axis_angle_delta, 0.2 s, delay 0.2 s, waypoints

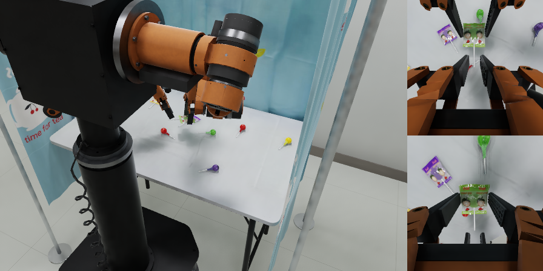R 452 -33 92, -8 10 -99, -77 -63 0, 53. L 404 24 127, 22 -28 -93, -78 -62 0, 21. Camera -544 -562 902, 71 33 -63, 43 -90 1

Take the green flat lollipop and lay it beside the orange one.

right position: 0.3 -0.4 0.1; rotation: -0.79 -0.48 0.39 0.4; gripper: 4.1
left position: 0.6 -0.7 -2.1; rotation: 0.83 0.51 0.22 0.1; gripper: 2.1
